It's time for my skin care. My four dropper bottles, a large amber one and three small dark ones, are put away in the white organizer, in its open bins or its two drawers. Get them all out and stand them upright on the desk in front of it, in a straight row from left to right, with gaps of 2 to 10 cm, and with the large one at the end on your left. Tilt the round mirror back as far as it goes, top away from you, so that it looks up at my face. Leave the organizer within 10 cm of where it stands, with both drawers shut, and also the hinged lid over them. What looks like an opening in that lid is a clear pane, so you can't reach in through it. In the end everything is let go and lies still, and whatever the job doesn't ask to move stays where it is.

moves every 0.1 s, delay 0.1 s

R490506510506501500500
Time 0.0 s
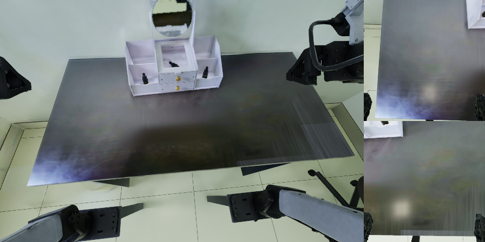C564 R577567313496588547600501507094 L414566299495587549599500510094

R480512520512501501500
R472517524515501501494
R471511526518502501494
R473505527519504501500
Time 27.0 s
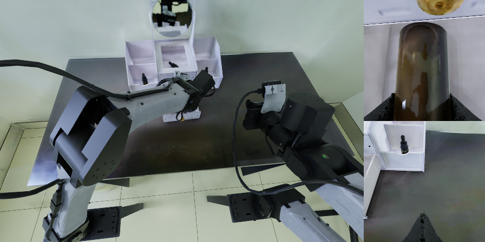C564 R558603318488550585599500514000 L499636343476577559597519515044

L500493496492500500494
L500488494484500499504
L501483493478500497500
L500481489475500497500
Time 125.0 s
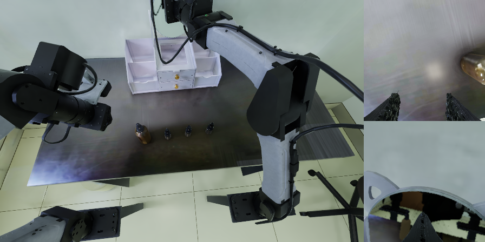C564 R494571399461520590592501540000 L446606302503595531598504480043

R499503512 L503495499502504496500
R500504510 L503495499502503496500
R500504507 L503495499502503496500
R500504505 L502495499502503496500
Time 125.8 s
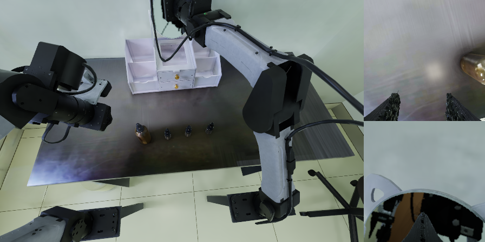C564 R494571401461519590592502540000 L446606302503595531598503479043

R500504504 L503495499502502497500
R501504504 L502495499502502497500
R501504505 L502495499503502497500
R501504505 L502495499503502497500
R500504504 L502495499503502498500
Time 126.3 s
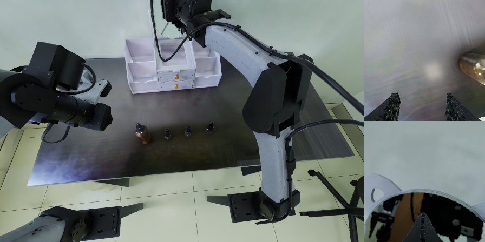C564 R494571401461519590592502540000 L446606302505595531598502479043

R500504504 L502496499502502498500
R501504504 L502497499502502498500
R500504504 L502496499502502498500
R501504504 L502497499502502498500
R500504504 L501497499502502498500
R500504504 L501497499502502498500
R501504504 L502497498502502498500
R500504504 L502497498
R500504504 L501497498
R500504504 L501496499
R501504504 L502496499
R500504504 L502496499
R500504504 L501496499
R500504506 L502496499502501498500
R500504508 L502496499502501498500
R500503508 L501496499502501498500
R501504506 L501496499
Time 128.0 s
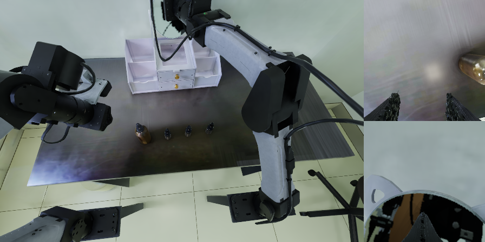C564 R494571402460519590592502540000 L446606303505595531598502478043

R501506505 L502496499502501498500
R502507504 L502496499502501498500
R502507504 L501496499502501498500
R502507504 L501496499
R502508505 L502496499502501498500
R502507505 L501496499502501498500
R502507504 L501496499502501498500
R502507504 L502496499502501498500
R502507504 L502496499
R501507504 L502496499502501498500
R502507504 L501496499502501498500
R502507504 L501496499
R502507504 L501497499
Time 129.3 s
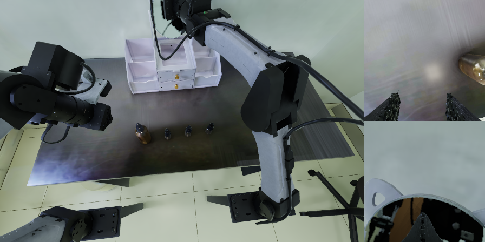C564 R493570402460518590591501541000 L446605303505595532598502478043

R502507504 L502497499
R502507504 L502497499
R502507504 L501498499
R501507503 L501497499
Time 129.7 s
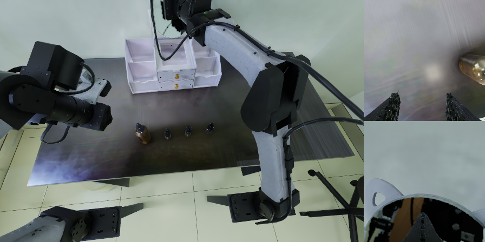C564 R493570403459517590591501541000 L446605303505595532598502478043

R501507502 L501497499
R501507502 L502498499
R501507501 L501498499
R501507501 L501497499
R501507501 L502498498
R501507501 L501498498
R503496490 L501497498
R505484479497501498500 L502497499
R507469467 L502497499
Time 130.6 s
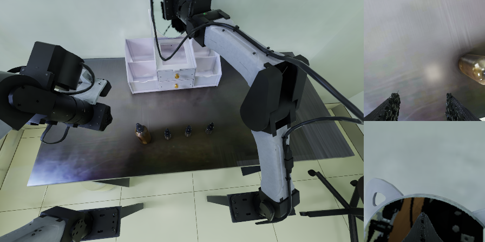C564 R493570403459517590591501541000 L446605303505595532598502478043

R508452456498500499500 L501498499
R516444452 L501498499
R514442460504500502500 L501498499
R520440461507500503500 L501498499
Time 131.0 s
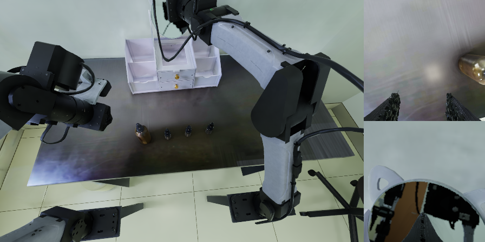C564 R497569396461524589591500541000 L446605303505595532598502478043

R514451469507499503500 L502498499
R524465470506499503514 L501498499
R533466472507498503507
R537466472508498504500
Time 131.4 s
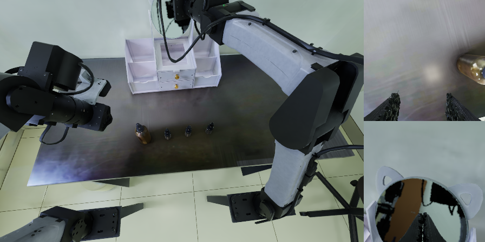C564 R503566390462526589592500540006 L447605302506594533598501478043

R537459472511497505505
R534458471512496505509
R531462470512495505506
R532465471511495505518
